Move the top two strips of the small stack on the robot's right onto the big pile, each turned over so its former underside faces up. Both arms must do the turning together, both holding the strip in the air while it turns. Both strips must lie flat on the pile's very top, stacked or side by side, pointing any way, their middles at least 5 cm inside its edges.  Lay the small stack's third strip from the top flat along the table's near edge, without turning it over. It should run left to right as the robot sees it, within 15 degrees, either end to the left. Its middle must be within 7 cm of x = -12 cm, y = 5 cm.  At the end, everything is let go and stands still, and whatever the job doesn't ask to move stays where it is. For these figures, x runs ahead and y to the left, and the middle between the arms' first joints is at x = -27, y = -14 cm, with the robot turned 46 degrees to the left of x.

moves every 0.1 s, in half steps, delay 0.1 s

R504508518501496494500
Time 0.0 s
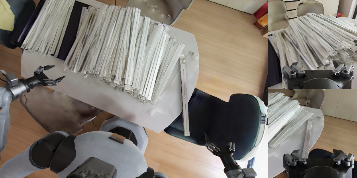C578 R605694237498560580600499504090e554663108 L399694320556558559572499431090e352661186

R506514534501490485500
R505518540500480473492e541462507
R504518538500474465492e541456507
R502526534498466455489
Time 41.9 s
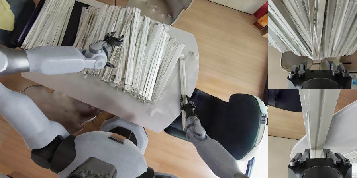C578 R590748293501557582400500502036e611636178 L482692377527557577406500533053e392596292

R502502498498500498484
R500502498500500500488
R498502498500500500488
R498502498500500500488
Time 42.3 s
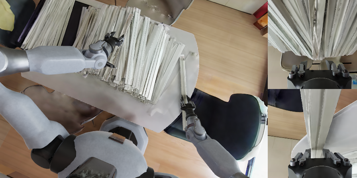C578 R590748293501557582400500502033e611636178 L482692377527557577406500533053e392596292

hold
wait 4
R500492498
R500480498
R498458500
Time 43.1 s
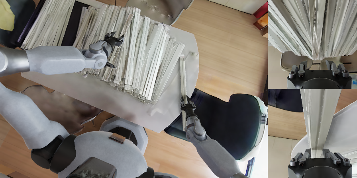C578 R590748292502557582400500502033e610636175 L482692377527557577406500533053e392596292

R495440503
R482420500502496502490
R469408499
R443396494504482501490
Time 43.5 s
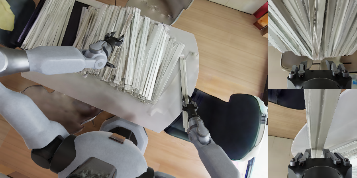C578 R589737290501559581400500501033e606640160 L482692377527557577406500533053e392596292

R422386491504466501490
R415390486504460501490
R406394484506454501490
R396410476504452501490
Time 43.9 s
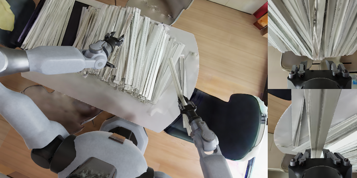C578 R571717286479559578403499475033e597652141 L482692377527557577406500533053e392596292

R393424471504454499490
R384438469504454499490
R378446466502452500490
R373460463502452498490
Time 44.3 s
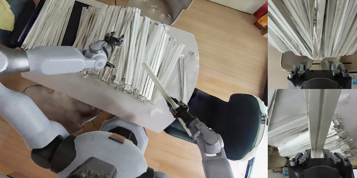C578 R548703280453557567418499443033e597652141 L482692377527557577406500533053e392596292

R373468463502452498490
R370488462500450500490e542442577
R370506462500450500490
R378540460500454500490
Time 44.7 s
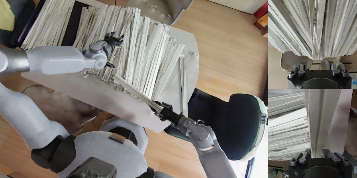C578 R521699273433557547443500418033e604643154 L482692377527557577406500533053e392596292

R386562460500458500490
R410594465496476501490
R431614477498492500490
R454624478
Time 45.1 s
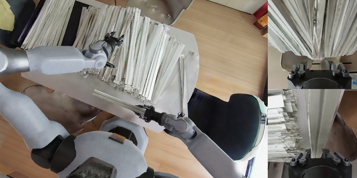C578 R500713267424557532463502407033e610634179 L482692377527557577406500533053e392596292

R469626480
R488616491
R494604493
R502582500
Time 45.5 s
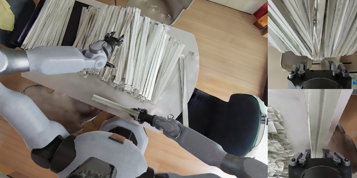C578 R494734264423557530464501407033e611639198 L482692377527557577406500533053e392596292

R504568499
R505548503e491510543
R504534501e490500539
R505516503
